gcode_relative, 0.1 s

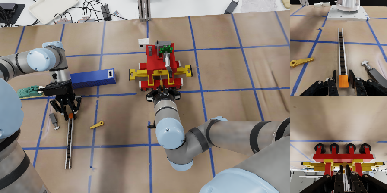R 529 -63 95, 78 1 -62, -2 100 -1, 12. L 442 347 19, -74 -6 -67, -8 100 0, 35. Camera 178 -25 797, 41 4 -91, -2 -100 -6

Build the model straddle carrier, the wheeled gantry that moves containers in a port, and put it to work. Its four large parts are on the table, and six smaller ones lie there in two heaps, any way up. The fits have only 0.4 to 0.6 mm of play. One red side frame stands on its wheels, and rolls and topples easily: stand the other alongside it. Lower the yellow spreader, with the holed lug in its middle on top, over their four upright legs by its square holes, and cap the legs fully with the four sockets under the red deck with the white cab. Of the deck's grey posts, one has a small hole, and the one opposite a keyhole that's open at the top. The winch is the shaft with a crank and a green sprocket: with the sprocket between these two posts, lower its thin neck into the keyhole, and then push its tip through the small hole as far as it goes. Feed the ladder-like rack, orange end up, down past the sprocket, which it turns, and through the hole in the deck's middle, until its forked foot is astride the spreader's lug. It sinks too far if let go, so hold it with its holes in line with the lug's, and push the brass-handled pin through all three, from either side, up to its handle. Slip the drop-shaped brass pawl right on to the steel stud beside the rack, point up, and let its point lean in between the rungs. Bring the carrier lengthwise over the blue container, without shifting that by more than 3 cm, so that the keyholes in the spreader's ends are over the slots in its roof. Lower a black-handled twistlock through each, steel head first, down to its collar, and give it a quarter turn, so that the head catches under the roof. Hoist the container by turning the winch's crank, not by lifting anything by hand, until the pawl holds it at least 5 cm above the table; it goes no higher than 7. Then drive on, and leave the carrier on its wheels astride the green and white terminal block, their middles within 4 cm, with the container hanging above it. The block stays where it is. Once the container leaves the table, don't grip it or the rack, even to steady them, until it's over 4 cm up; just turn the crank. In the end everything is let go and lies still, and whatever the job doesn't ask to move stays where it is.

T1 G91 G1 X0.0 Y0.0 Z0.0 A0.0 B0.0 C0.0 S0.0
T2 G91 G1 X0.4 Y-0.1 Z0.1 A0.0 B0.0 C0.0 S34.8
